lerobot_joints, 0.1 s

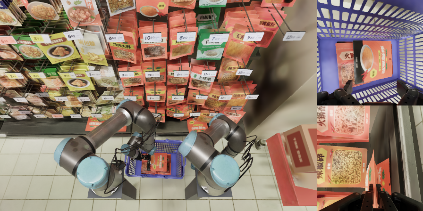R joints 45 39 72 -100 59 82, 466 -352 265, 96 -24 -18, -18 0 -98, 9. L joints 57 26 71 -20 114 -29, 261 125 208, -5 -44 -89, -9 -89 45, 88. Camera -143 -10 1857, 50 1 -87, -1 -100 -2
{"right_j1.pos": 44.6, "right_j2.pos": 39.2, "right_j3.pos": 71.9, "right_j4.pos": -99.6, "right_j5.pos": 59.0, "right_j6.pos": 81.8, "right_grip.pos": 10, "left_j1.pos": 57.2, "left_j2.pos": 26.0, "left_j3.pos": 70.8, "left_j4.pos": -19.6, "left_j5.pos": 113.5, "left_j6.pos": -29.5, "left_grip.pos": 100}

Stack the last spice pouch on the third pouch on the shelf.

{"right_j1.pos": 49.9, "right_j2.pos": 37.9, "right_j3.pos": 69.6, "right_j4.pos": -96.5, "right_j5.pos": 64.2, "right_j6.pos": 83.0, "right_grip.pos": 0, "left_j1.pos": 57.1, "left_j2.pos": 26.1, "left_j3.pos": 70.7, "left_j4.pos": -19.6, "left_j5.pos": 113.5, "left_j6.pos": -29.4, "left_grip.pos": 100}
